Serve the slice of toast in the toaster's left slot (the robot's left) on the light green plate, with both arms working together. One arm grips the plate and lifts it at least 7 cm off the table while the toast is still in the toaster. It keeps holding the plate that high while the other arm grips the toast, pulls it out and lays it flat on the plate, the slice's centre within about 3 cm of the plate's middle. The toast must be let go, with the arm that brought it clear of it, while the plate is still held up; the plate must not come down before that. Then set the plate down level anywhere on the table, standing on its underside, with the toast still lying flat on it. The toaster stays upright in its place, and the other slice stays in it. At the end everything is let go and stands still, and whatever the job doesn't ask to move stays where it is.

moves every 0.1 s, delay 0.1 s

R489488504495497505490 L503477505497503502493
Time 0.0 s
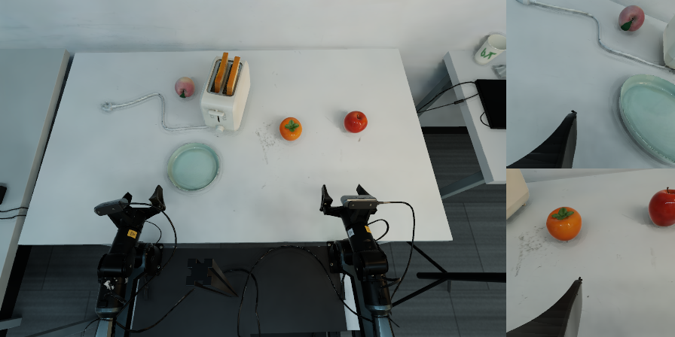C569 R565688312493538592599511503100 L420690310500540592595471512100

R479476509490493510490 L506455510495506505493
R468466516486491513485 L509437519494508507488
R463464521485490514490 L511433525494509508492
R457470526483491513485 L513439532494509508489
R452476529481492512489 L515444537493508509492
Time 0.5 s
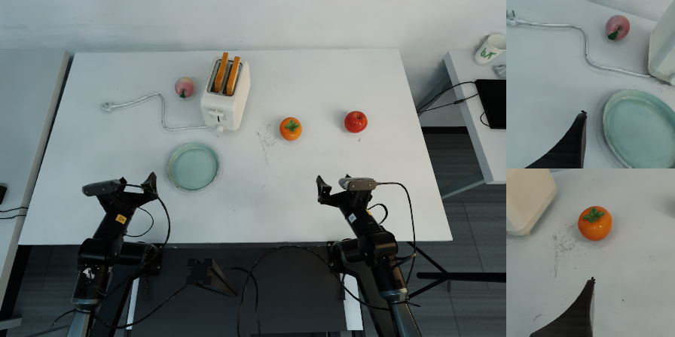C569 R555677317477550584596525511079 L422670316504547588597478507084

R447484531481493510485 L518450543494508510488
R445490532482494508490 L520453547494507509492
R442499530482495506487 L523459551495506509489
R440504528483495505491 L526464553495506508492
R438511523483496504488 L531471555495506509489
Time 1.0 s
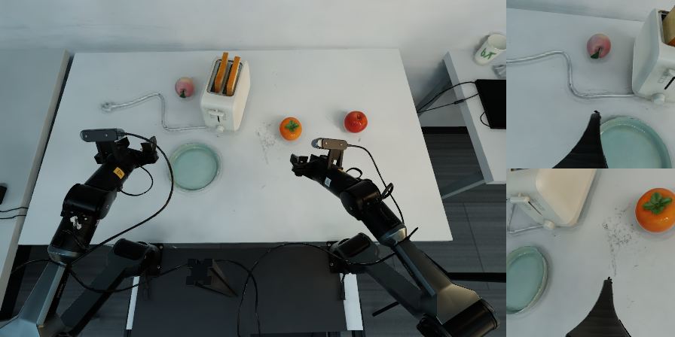C569 R532671330461566565590542511056 L430650335507555583600491497066

R437515519484496503491 L534476555495506509492
R437521514484496502488 L538483555496506509490
R437524511485497501492 L540488555497505509493
R438529506486497500490 L543494553497505509490
R440532503486498500493 L546498552498504508492
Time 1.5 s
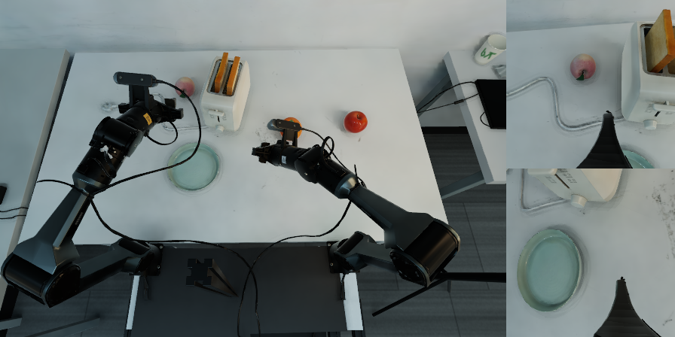C569 R506679337456577545588546507037 L445643359507562578599503489049

R442535498487498499490 L549504549498504508490
R443537495487498499493 L551509546498504508493
R451536492489499499492 L547512539499503507492
R458534491490499498495 L543513533499502506494
R471525492493500498500 L531510522500501505500
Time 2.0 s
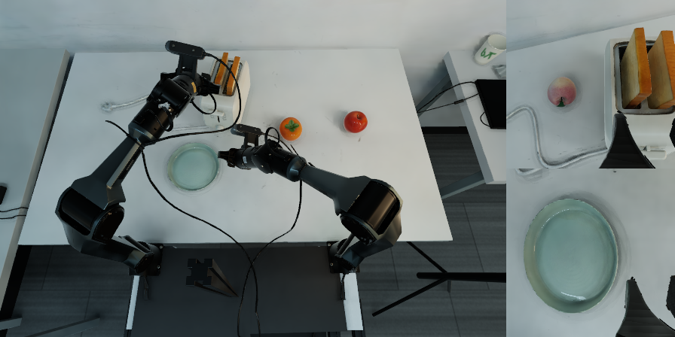C569 R483694336456585530589546501023 L466647379505566575597514482034

R479517494496500499500 L522506515500501503500
R489509497 L511501507
R495504499 L506498503
R498501501 L503497501
R498501501 L503497500
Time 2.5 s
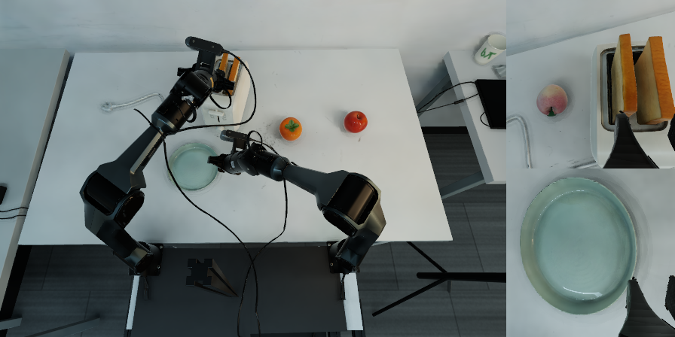C569 R476700334457587526589545499022 L472650384503567575597517481033

R498501501 L503498500
R498501501 L503498500
L502498500
hold
hold
hold
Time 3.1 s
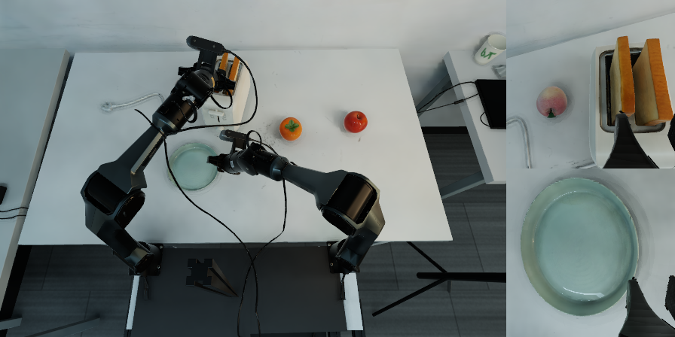C569 R476700334457587526589545499022 L473650384503566575596517480033

hold
R495512507
R491523512
R491526513
R491523511
R491518510
R492515510
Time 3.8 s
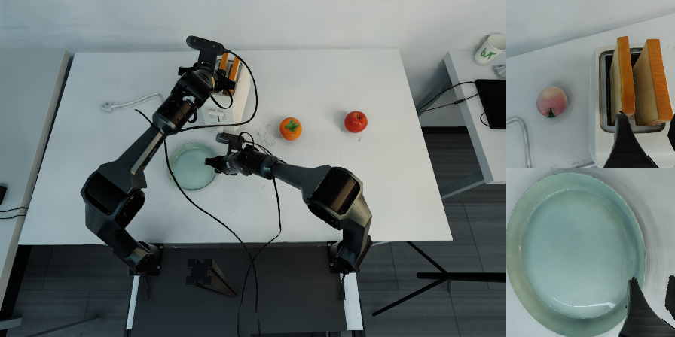C569 R472709336458587525590543500022 L473650384503566575597517481032

R494512509
R495509508
R496507507
R497506506
R497506506
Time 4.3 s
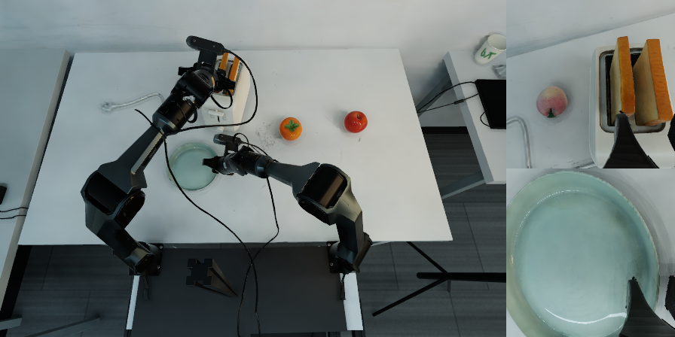C569 R469714338458587525590544500022 L473650384503566575597517481032

R497506506
R497506505
R498503504
R499501504
R500499503
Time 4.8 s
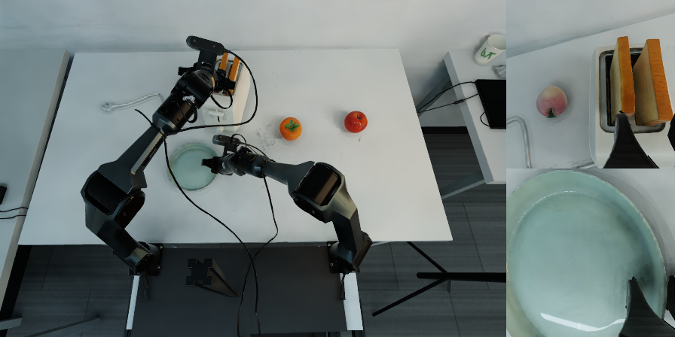C569 R468717339458587525590544500022 L473650384503566575597517481032

R500499503
R501499503
R501499503
R501499502
R501499502
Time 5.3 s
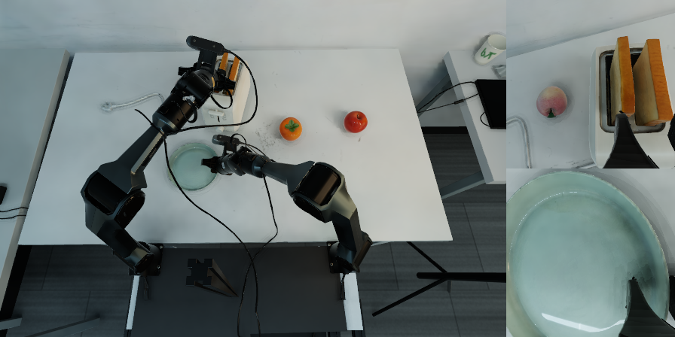C569 R468717339457587525590544500022 L473650384503566575597517481032

R501500502
hold
hold
hold
hold
R500500500500500500478
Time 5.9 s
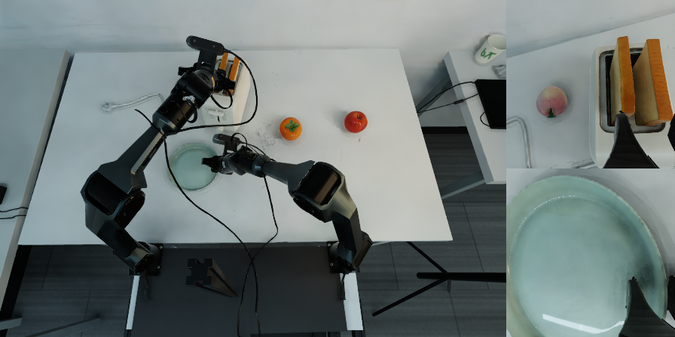C569 R468717340457587525590544500022 L473650384503566575597517481032

R500500500500500500478
R500500500500500500492
R500500500500500500495
R500500500500500500495
R500500500500500500495
R501489499
R501478499
R505465498
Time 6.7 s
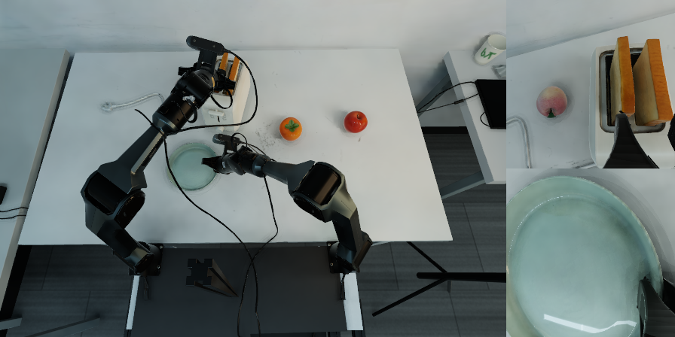C569 R468717340457587525590544499005 L473650384503566575597517481032

R508454497
R511450497
R520455495
R528461493500499500495
R534467491
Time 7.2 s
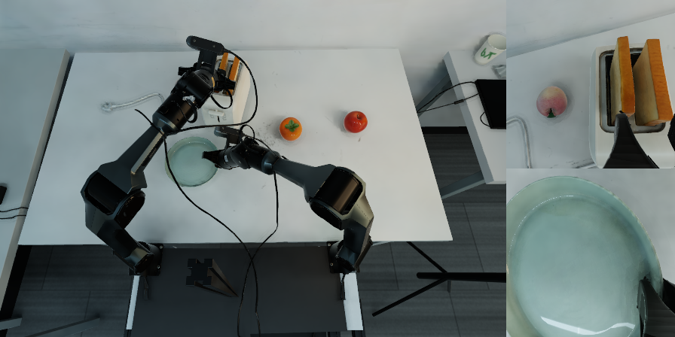C569 R472701338457587525589545499005 L473650384503566575597517481032

R525479492
R528486492 L500511504502500500500
R534489492 L501523507503500500500
R542489492 L501532509504501500500
R530491494 L501523507504501500500
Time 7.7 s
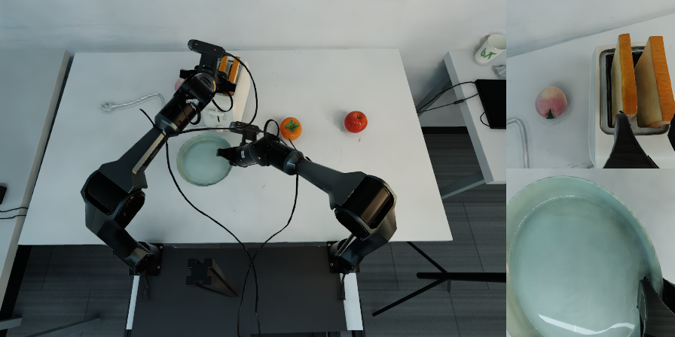C569 R485693336457587525590544500005 L473654385503565576596518481032

R531493496 L500520511503501499500
R535494499 L500520515503500499500
R542495500500499500495 L500525517
R530496499 L498521513
R530496502 L498518513
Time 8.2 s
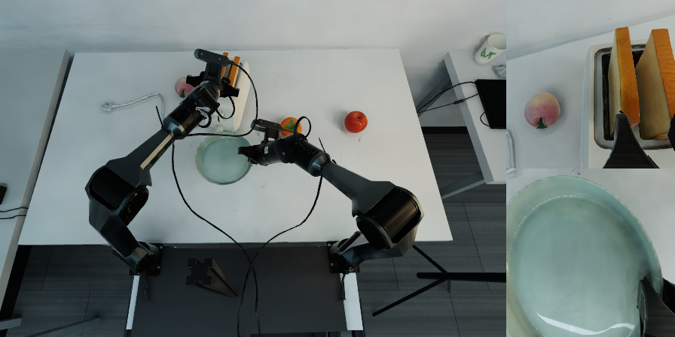C569 R500691337457587525590544500005 L474663389504562579596518481032

R533497505 L498515514
R537497508500498501495 L499514515
R528498505 L499509513
R523498504 L499504511
R519498503 L499501509
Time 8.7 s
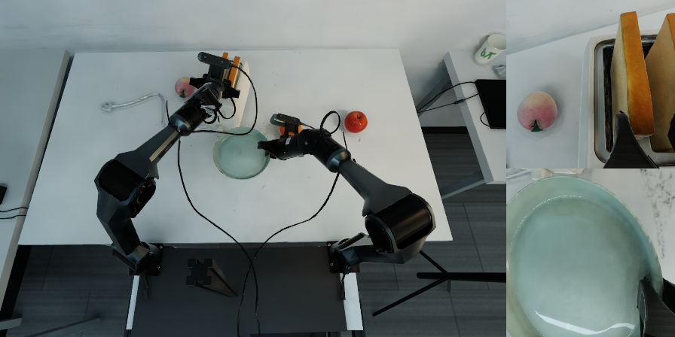C569 R513691341457586525590545501005 L474670394503563578596519480032

R518498503 L499500508
R514498502 L499500507
R511498501 L499500507
R509498500 L498500506
R505498499 L498499505
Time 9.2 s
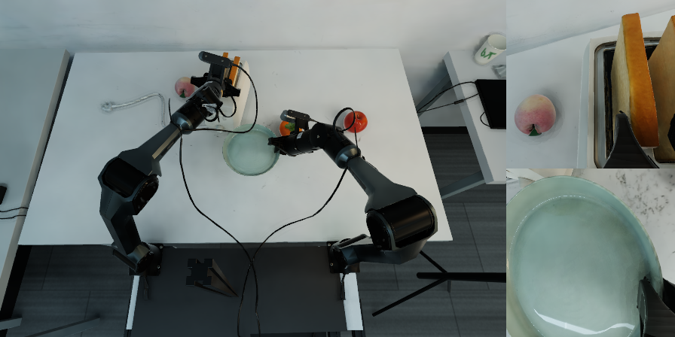C569 R520691344456586525589545502005 L474671396503563578596519481032

R504498499 L498499505
R505498500 L499500505
R506498501 L499500506
R505498501 L499500506
R502497500 L498499505
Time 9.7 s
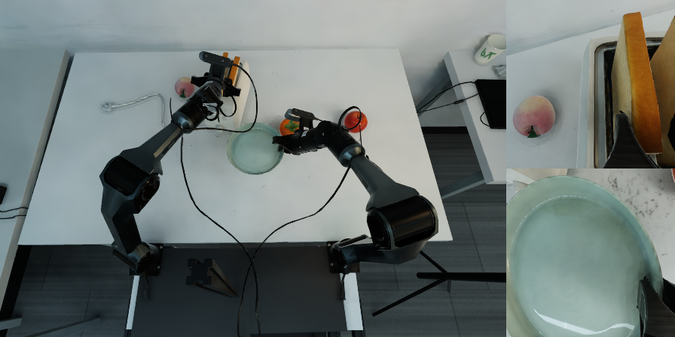C569 R523690345456586525589545502005 L475672397503563578596519481032

R500498499 L498498504
R499498498 L498498503
R499499498 L499498503
R498499498 L499498503
R498499498 L499498502
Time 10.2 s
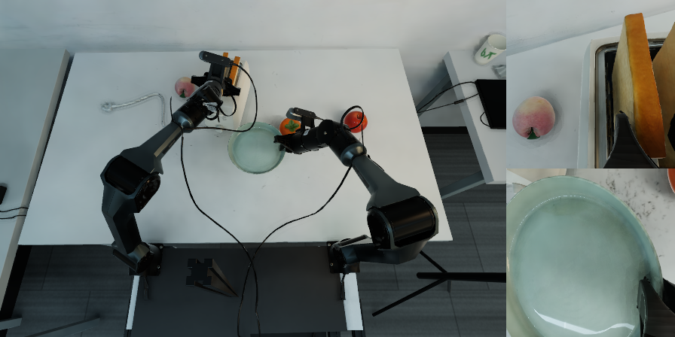C569 R524690345456586525589545502005 L474672398504562578596518481032

R498499499 L499498501
hold
hold
hold
hold
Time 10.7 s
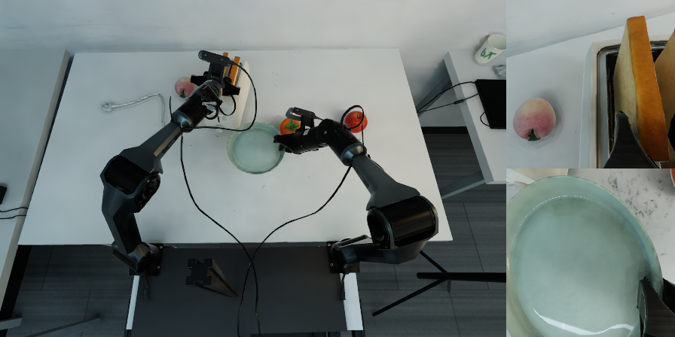C569 R523690345456586524589545502005 L474672398504562578596518481032

L500500500501500500468
L500500500501500500468
L500500500500500500484
L500501499500500500487
L500502499499500500487
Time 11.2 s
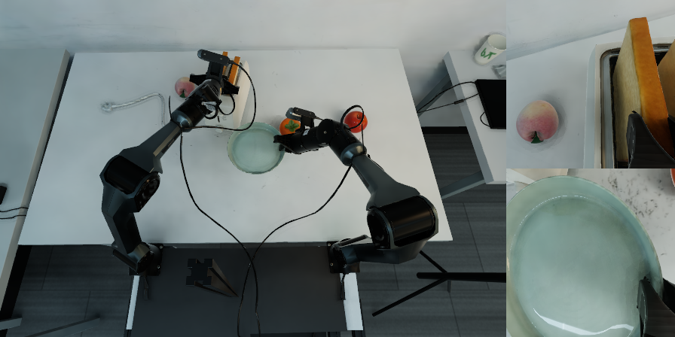C569 R523690345456586524589545502005 L473671399503561579596519481014

L500501499499500500487
L502490499
L504478498
L508457498
L512442496
L506436491499499495490
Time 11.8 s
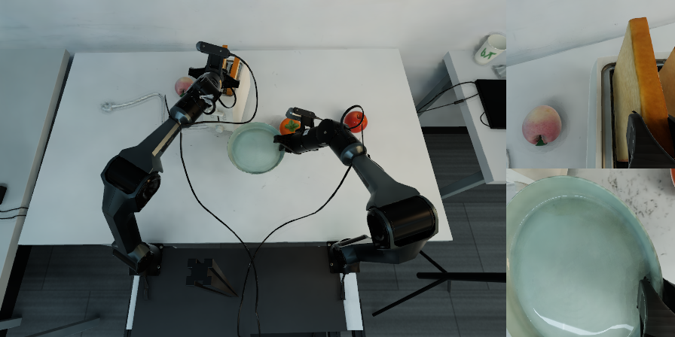C569 R523690345456586524589545502005 L474663399503561579597519482014

L498435487499498490490
L490448481498496483490
L485458475497496479490
L487469470496497476490
L493479467495498475490
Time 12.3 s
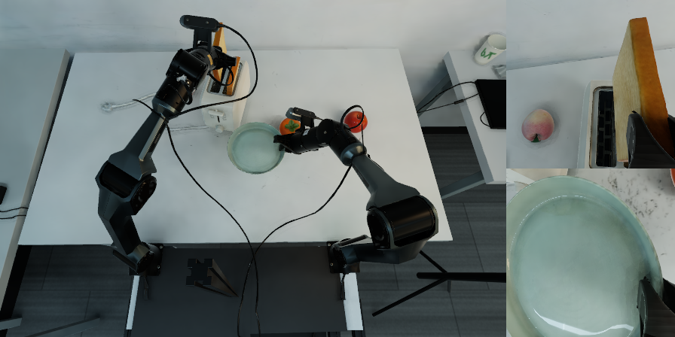C569 R523690345456586524589545502005 L474640393511561578599500486014

L504491465494499474490
L510497465494500474490
L517503463493501474490
L519506462493502474490
L514503474496501482490
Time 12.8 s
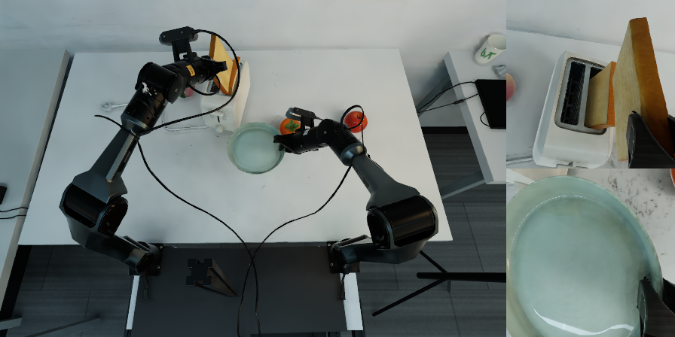C569 R523690345456586524589545502005 L475638379530561573594466490014

L515504474496501482490
L517507470495501481490
L516506473496502484490
L517508471495501482490
L517510468494500480490
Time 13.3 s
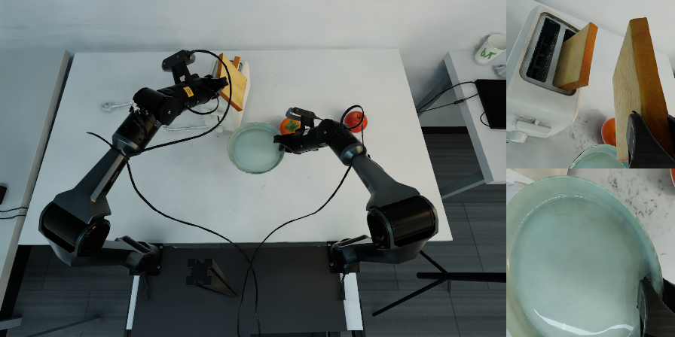C569 R523690345456586524589545502005 L480643368544558568583445493014

L514507473495500483490
L514509472495499482490
L514512469495498480490
L511509475496498484490
L508511475495496483490
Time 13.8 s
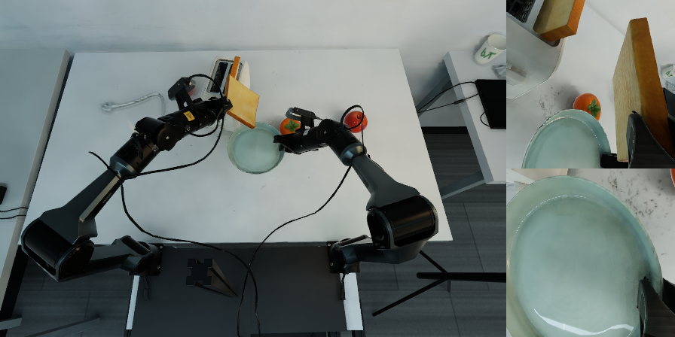C569 R523690345456586524589545502005 L485649355556551565568427499014

L506513473494494480490
L504518471493491478490
L502521472492489477490
L500524477492486479490
L500525482492485480490
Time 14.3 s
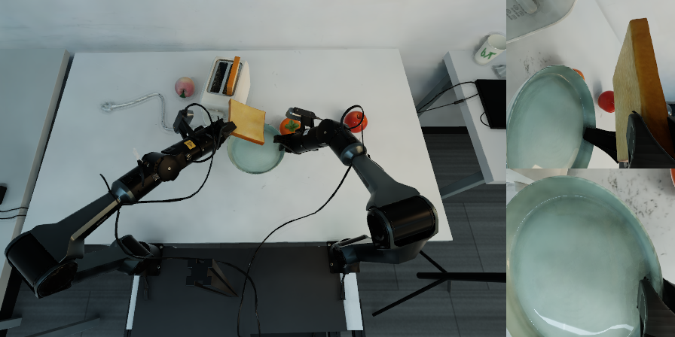C569 R523690345456586524589545502005 L487658344561542567546412513014

L499517489495488486490
L504512493497491491490
L508510495497494494490
L511512495498495497490
L510516496497496499490
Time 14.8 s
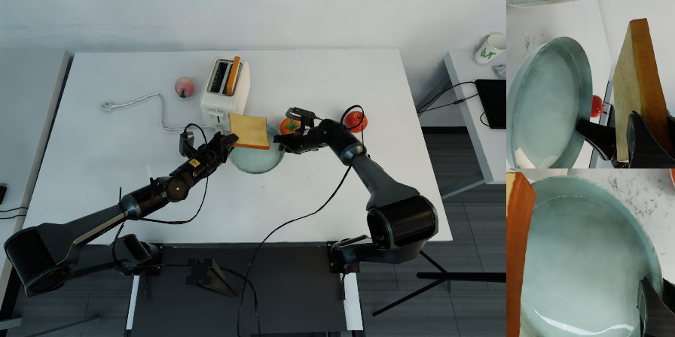C569 R523690345456586524589545502005 L489663339558536573526407525014

L508516496498497500490
L506514497498498500490
L506512497498498500490
L506512497498498500490
L506512497498498500490
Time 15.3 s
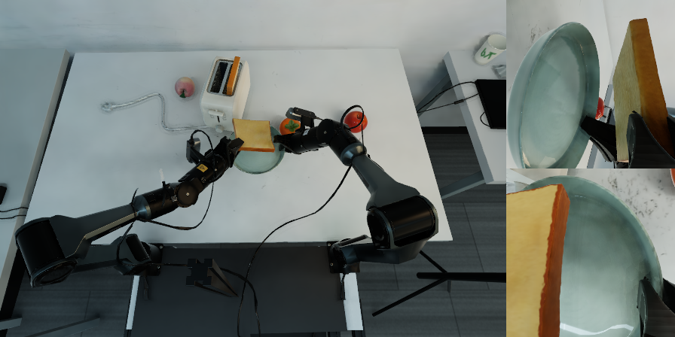C569 R523690345456586524589545502005 L492667338556536574523407528014

L505512497497498500490
L503509497
L501507498
L501506499
L501505499
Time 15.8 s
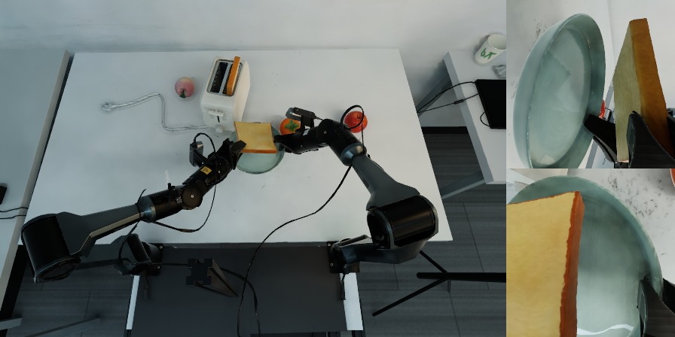C569 R523690345456586524589545502005 L493669337555537575521407530014

L501505499
L501505499
L501504499
L500503499
L500502499
hold
